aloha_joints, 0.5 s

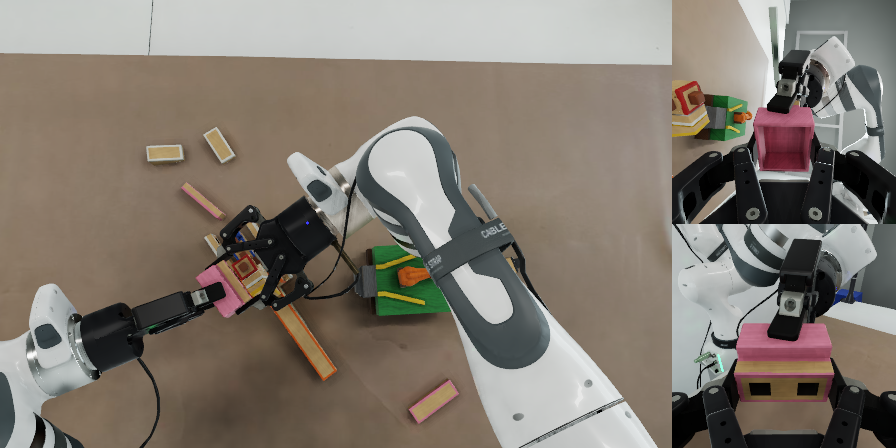R joints 37 32 -13 -85 84 83 -120, 451 137 267, -59 79 -14, 80 60 1, 67. L joints -7 -27 -6 -154 -105 118 37, 445 144 274, 38 -91 -15, 9 -13 99, 53. Camera 452 1 864, 15 -2 -99, 0 -100 2
[-0.126, -0.475, -0.110, -2.696, -1.840, 2.064, 0.641, 0.60, 0.642, 0.559, -0.229, -1.491, 1.470, 1.443, -2.091, 0.76]

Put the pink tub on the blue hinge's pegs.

[-0.125, -0.477, -0.106, -2.697, -1.831, 2.059, 0.637, 0.15, 0.600, 0.555, -0.262, -1.460, 1.435, 1.381, -2.074, 0.91]
